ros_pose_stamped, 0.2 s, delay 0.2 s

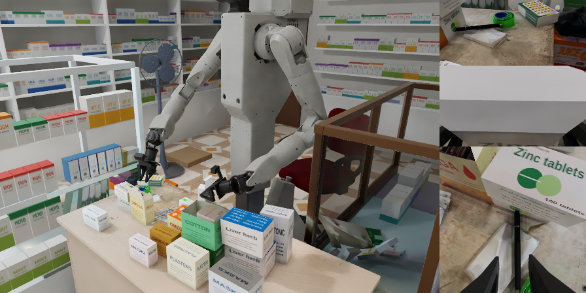R 572 -92 111, 48 37 -79, 61 -79 0, 28. L 352 128 84, 44 -80 -42, -88 -48 0, 85. Base. Head 0 66. Camera 1056 1335 813, -51 -79 -34, -84 54 0
right_pose: {position: {x: 0.5723, y: -0.0924, z: 0.1114}, orientation: {x: -0.896, y: -0.306, z: -0.306, w: 0.105}}
right_gripper: {position: 0.0280}
left_pose: {position: {x: 0.3518, y: 0.1279, z: 0.0840}, orientation: {x: 0.725, y: -0.429, z: 0.465, w: 0.274}}
left_gripper: {position: 0.0847}
base: {forward: 0.0000, left: 0.0000, turn_left: 0.000}
head: {pan: 0.001, tilt: 1.155}

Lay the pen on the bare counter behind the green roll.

right_pose: {position: {x: 0.5732, y: -0.0983, z: 0.0498}, orientation: {x: -0.903, y: -0.299, z: -0.293, w: 0.100}}
left_pose: {position: {x: 0.3224, y: 0.1690, z: 0.1098}, orientation: {x: 0.726, y: -0.432, z: 0.463, w: 0.269}}
left_gripper: {position: 0.0864}
head: {pan: 0.000, tilt: 1.156}
